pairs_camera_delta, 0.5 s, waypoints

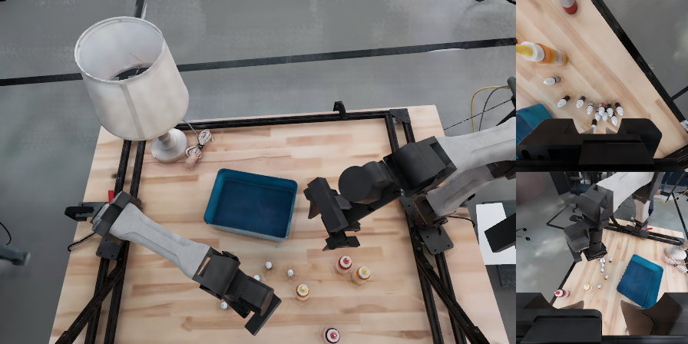R 133 127 714, -65 54 53, -33 -83 44, 72. L -65 289 864, 17 50 85, -65 70 -28, 24. Camera 1001, -9 -45 -89

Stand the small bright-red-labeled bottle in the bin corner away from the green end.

L: position x=-5 y=+3 z=+18 rotation rx=+2.2 ry=-1.9 rz=+2.1 grip=+1
